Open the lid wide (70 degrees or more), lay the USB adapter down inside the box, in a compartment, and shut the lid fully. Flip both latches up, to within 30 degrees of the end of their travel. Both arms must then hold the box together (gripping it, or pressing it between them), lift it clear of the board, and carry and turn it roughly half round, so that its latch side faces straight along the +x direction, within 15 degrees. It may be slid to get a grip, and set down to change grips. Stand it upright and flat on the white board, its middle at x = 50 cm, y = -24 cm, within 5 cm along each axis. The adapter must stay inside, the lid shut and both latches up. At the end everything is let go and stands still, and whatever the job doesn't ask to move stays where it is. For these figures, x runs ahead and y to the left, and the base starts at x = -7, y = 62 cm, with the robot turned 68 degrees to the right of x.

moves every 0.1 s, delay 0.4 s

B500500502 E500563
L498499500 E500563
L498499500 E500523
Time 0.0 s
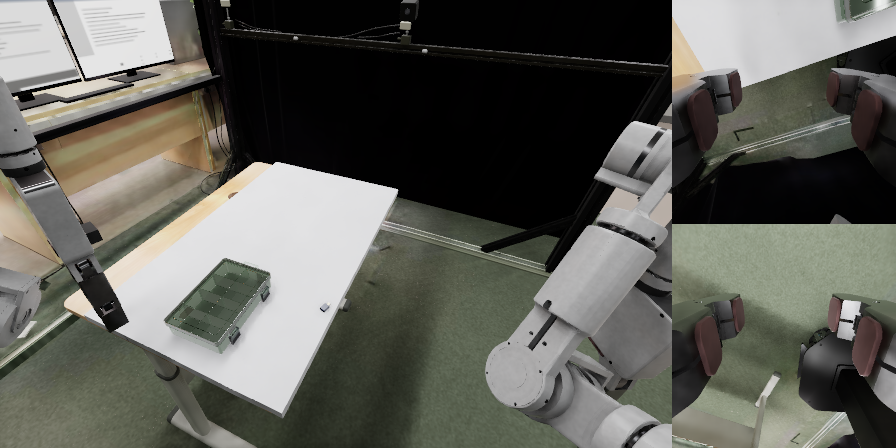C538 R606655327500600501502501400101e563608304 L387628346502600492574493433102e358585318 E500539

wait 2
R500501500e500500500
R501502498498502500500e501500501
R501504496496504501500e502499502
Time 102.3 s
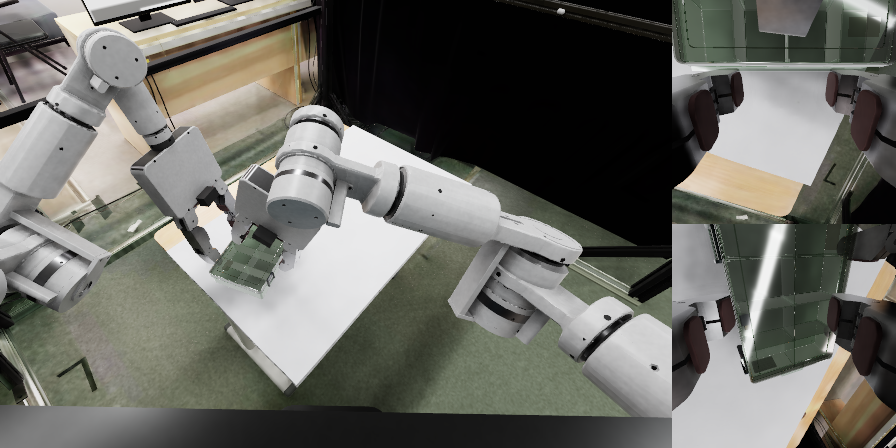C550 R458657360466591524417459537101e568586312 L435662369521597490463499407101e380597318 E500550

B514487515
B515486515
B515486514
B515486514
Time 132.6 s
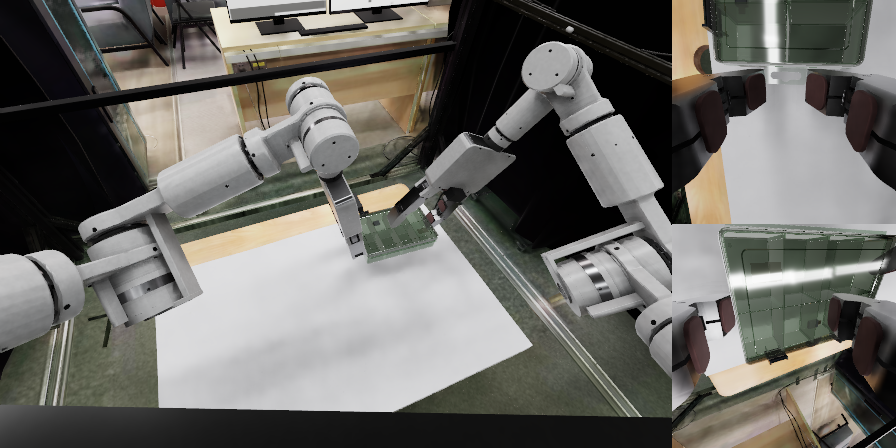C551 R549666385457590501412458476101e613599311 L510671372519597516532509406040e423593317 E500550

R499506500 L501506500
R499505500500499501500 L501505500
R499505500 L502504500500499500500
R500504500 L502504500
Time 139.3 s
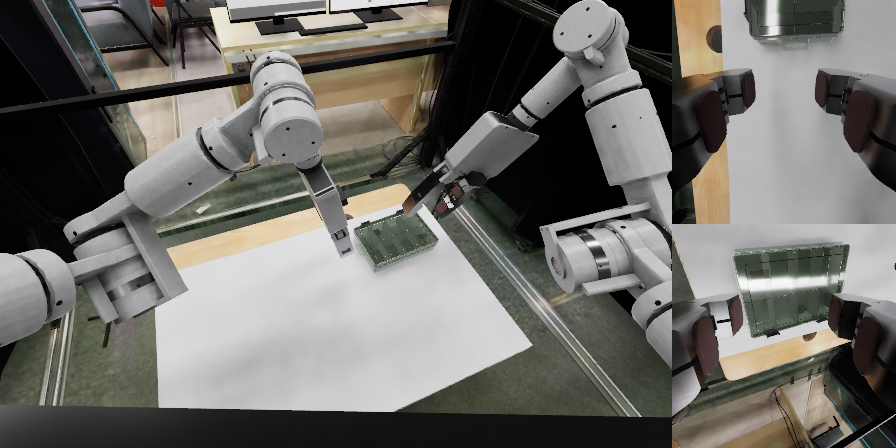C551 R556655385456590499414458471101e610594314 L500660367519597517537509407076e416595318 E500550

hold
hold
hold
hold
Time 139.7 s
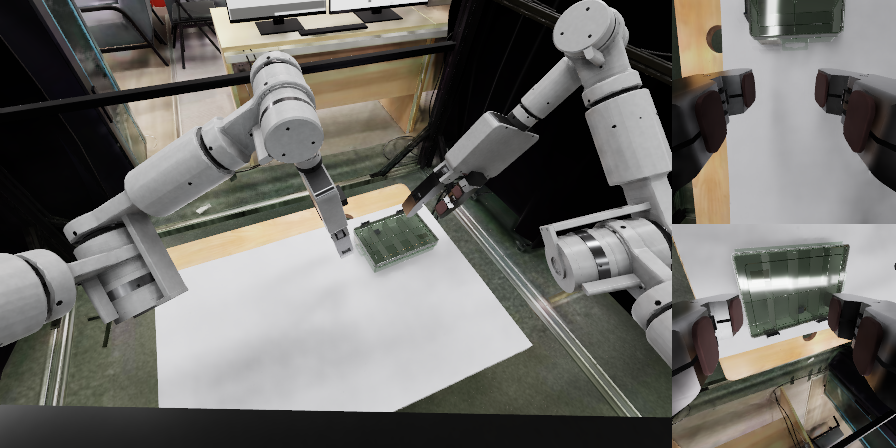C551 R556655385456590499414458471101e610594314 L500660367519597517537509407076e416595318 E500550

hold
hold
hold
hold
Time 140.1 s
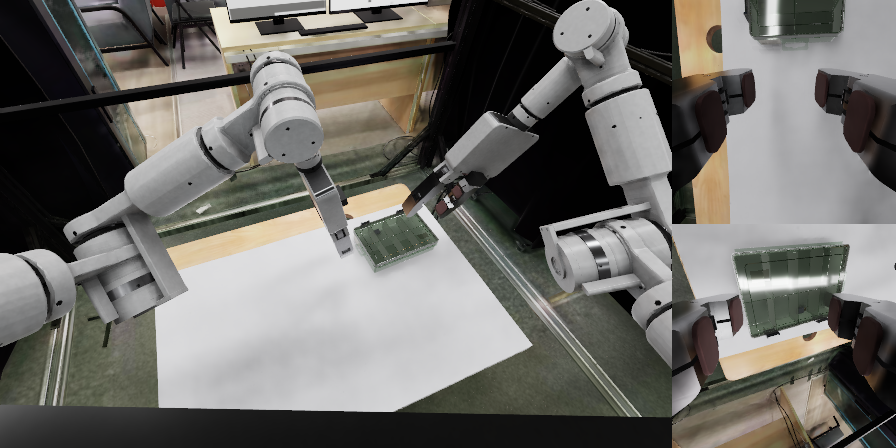C551 R556655385456590499414458471101e610594314 L500660367519597517537509407076e416595318 E500550

hold
hold
hold
hold
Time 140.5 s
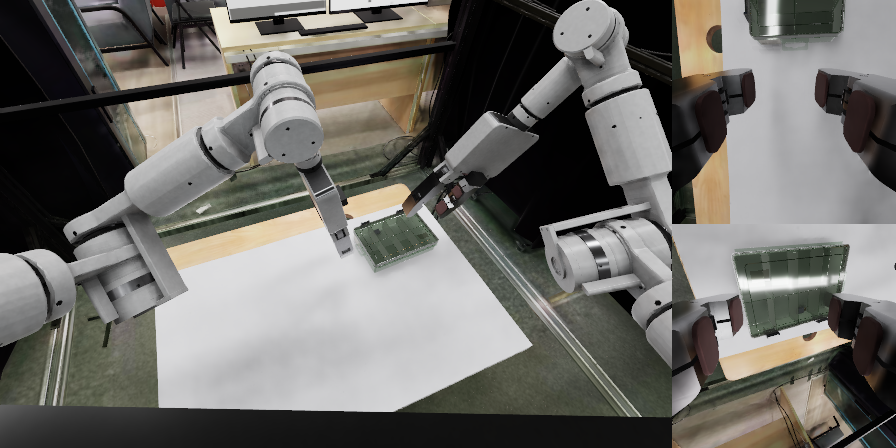C551 R556655385456590499414458471101e610594314 L500660367519597517537509407076e416595318 E500550

hold
hold
hold
hold
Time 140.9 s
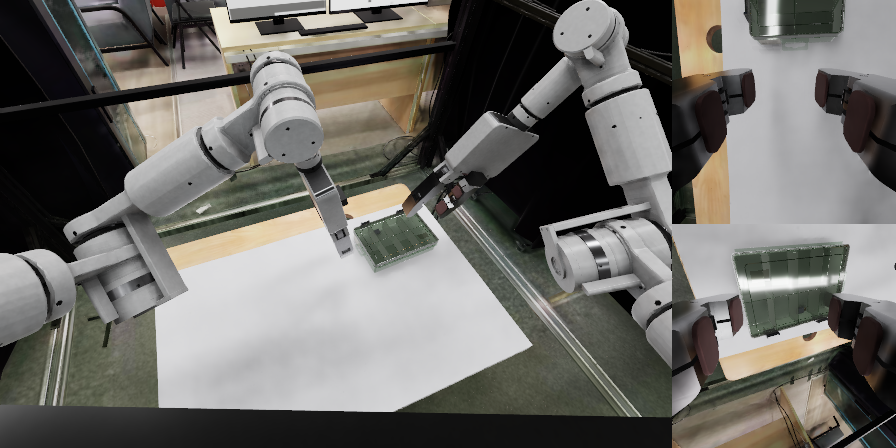C551 R556655385456590499414458471101e610594314 L500660367519597517537509407077e416595318 E500550

hold
hold
hold
hold
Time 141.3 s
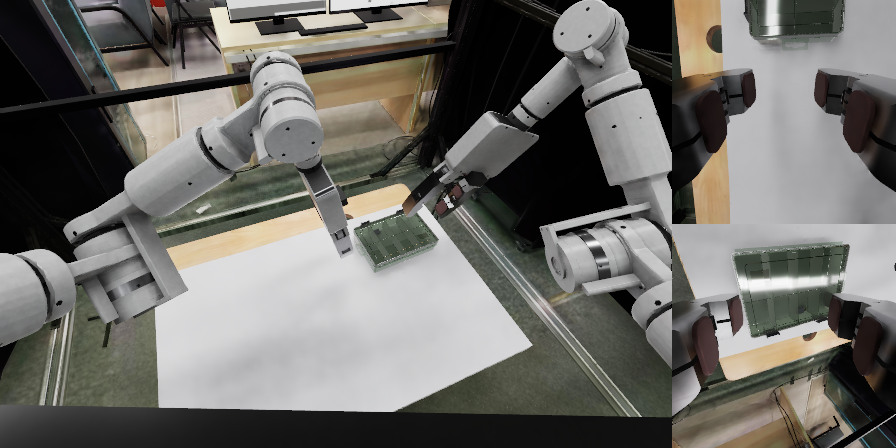C551 R556655385456590499414458471101e610594314 L500660367519597517537509407077e416595318 E500550

hold
hold
hold
hold
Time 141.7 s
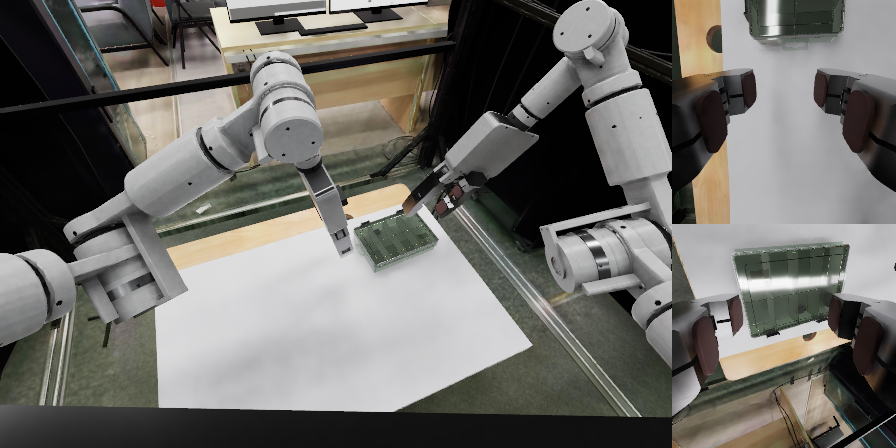C551 R556655385456590499414458471101e610594314 L500660367519597517537509407075e416595318 E500550

done
